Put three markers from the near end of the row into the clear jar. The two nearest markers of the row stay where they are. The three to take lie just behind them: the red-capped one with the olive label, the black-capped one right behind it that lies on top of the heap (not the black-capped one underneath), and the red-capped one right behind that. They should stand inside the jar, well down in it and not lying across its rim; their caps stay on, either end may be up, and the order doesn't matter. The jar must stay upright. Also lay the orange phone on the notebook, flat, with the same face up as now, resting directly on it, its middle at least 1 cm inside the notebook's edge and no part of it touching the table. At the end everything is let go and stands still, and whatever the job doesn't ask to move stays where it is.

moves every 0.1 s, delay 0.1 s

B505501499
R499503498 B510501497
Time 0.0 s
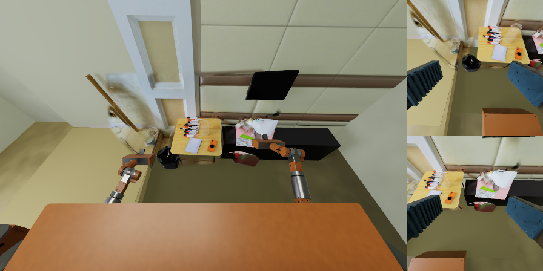C552 R599691387501568573600501499088e603653256 L405705368499569572600499502088e400655236 E500552

R499503498 B515502496
R500502499 B518502495
B519503495
B519503495
B518503495
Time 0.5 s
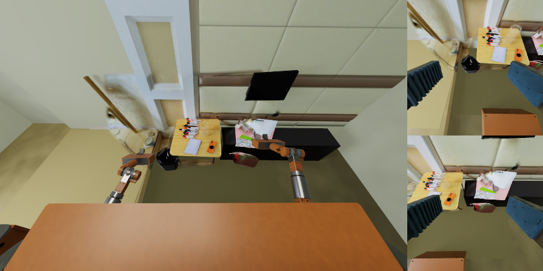C552 R598692390500568573600501500088e602653259 L403706370499569572600499503088e400656237 E500552

B518503494
B518503494
B518503495
B519503495
B519503495
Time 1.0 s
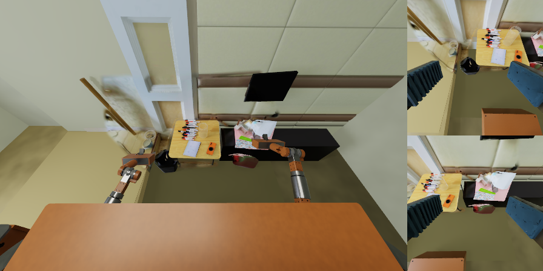C552 R601688388501568573600501499088e604649256 L406702369499569572600499502088e402652237 E500552

B519503494
B519503494
B518503494
B518502494
B518502495
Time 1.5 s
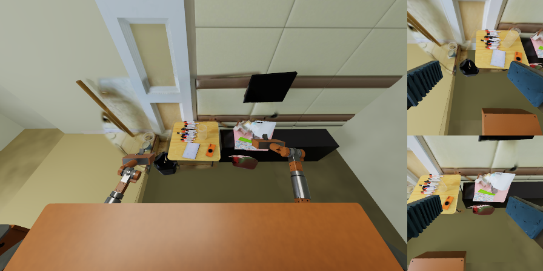C553 R602693388500568573600501499088e607655256 L408707368499569572600499503088e405657236 E500552

B519502495
B519503495
B519503495
B519503494
B519503494
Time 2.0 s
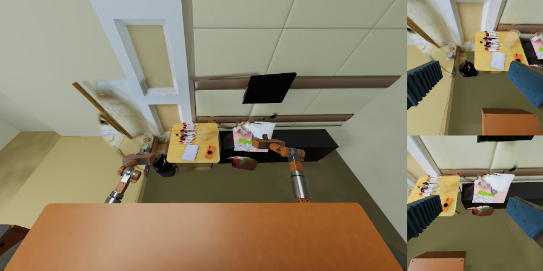C552 R599688389500568573600501499088e604650257 L405703368499569572600499503088e401653236 E500552

B518503494
B518503495
B518503495
B518503495
B519503494
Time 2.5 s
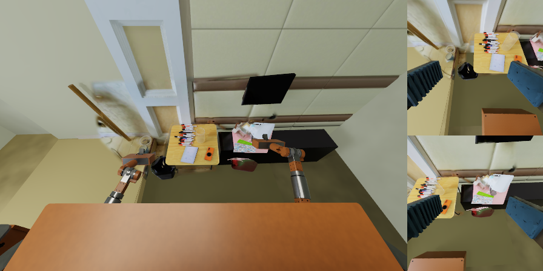C552 R600685387500568573600501499088e605647255 L405700367499569572600499503088e402650234 E500552

B519503494
B519503494
B519503495
B518503495
B518503495
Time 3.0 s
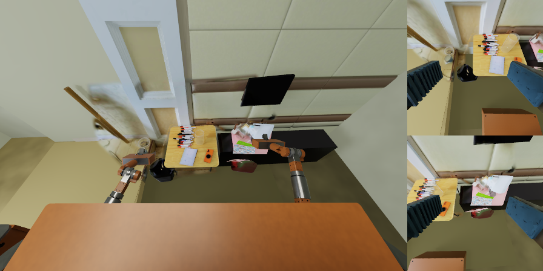C552 R596688388500568573600501499088e601649257 L402702368499569572600499503088e398652236 E500552

B518503494
B519503494
B519503494
B519503495
B519503495
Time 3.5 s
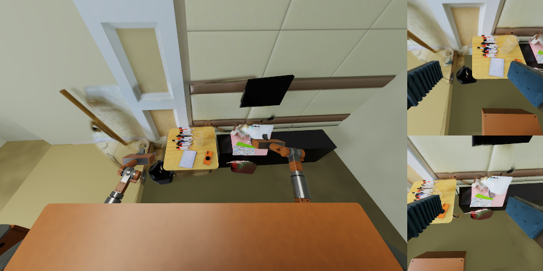C552 R599688386500568573600501499088e603650254 L405702367499569572600499502088e401652234 E500552

B518503495
B518503495
B518503494
B518503494
B519502494
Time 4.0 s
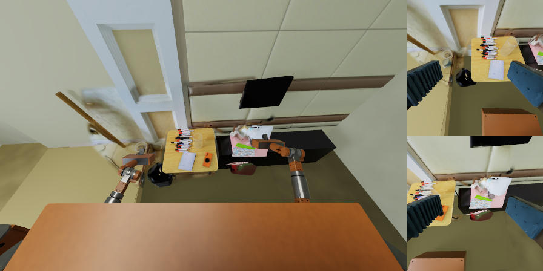C552 R602688388501568573600501498088e605650256 L408702370500569572600499501088e403652237 E500552

B519502495
B519502495
B519503495
B518503495
B518502494
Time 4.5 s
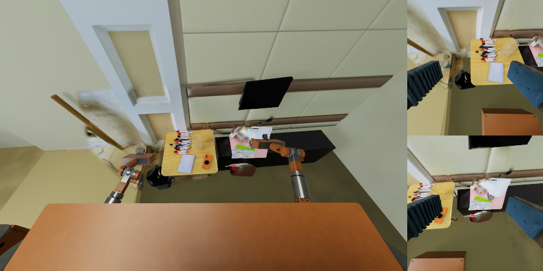C552 R600689386501568573600501499088e603651254 L405703367499569572600499502088e401653235 E500552

B518502494
B518502494
B519503494
B519503495
B519502495
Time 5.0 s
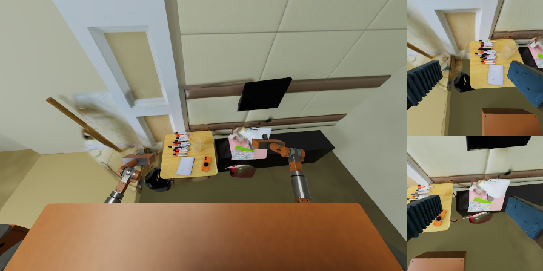C552 R599687387501568573600501498088e602649255 L404701368500569572600499502088e399651236 E500552

B519502495
B518502495
B518502494
B518502494
B519502494
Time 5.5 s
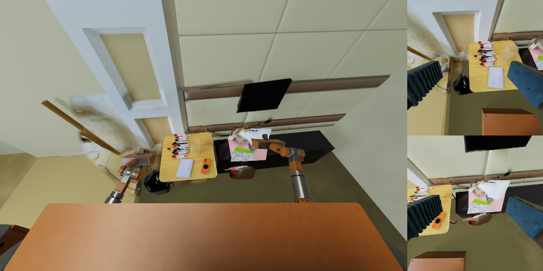C552 R599688387501568573600501498088e602650255 L404703368500569572600499502088e400653236 E500552

B519502495
B519502495
B519502495
B519501494
B519501494
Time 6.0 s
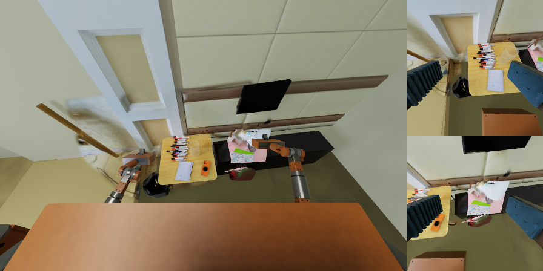C552 R600686387501568573600501498088e603647255 L405700368500569572600499502088e401650236 E500552

B519501494
B518501495
B518501495
B518501495
B519502495
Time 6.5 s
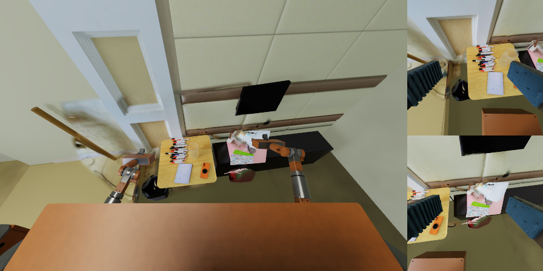C552 R598687388500568573600501500088e603648256 L404701367499569572600499503088e401651234 E500552

B519502494
B519502494
B519501494
B519501495
B519501495
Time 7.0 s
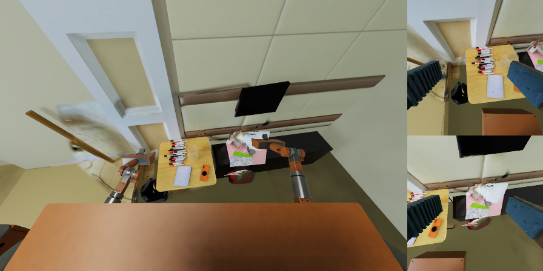C553 R601690386501568573600501499088e605652254 L407705367499569572600499502088e403655234 E500552

B519501495
B519501494
B518501494
B518502494
B518502495
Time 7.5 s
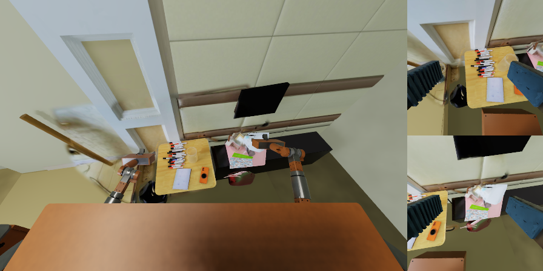C552 R600691388500568573600501499088e604653257 L405705368499569572600499502088e401655236 E500552

B519502495
B519501495
B519501494
B519501494
B519501494
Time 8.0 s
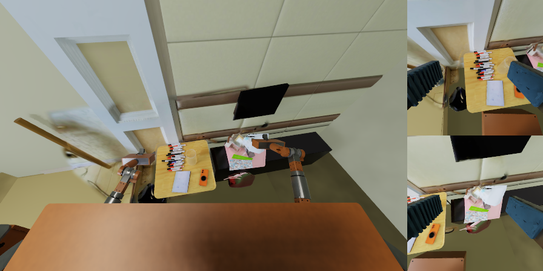C552 R601688387501568573600501498088e604650255 L406702369500569572600499501088e401653236 E500552

B519501495
B519501495
B519502495
B518502495
B518502494
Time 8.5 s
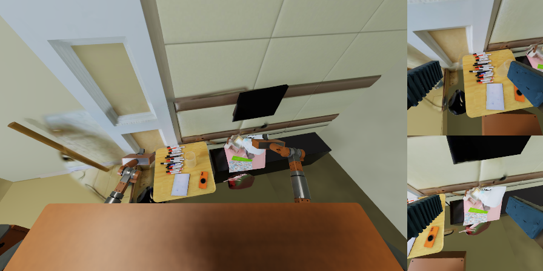C552 R597687388501568573600501498088e601649256 L403702369500569572600499502088e398652237 E500552

B518501494
B519501494
B519501494
B519501495
B519502495
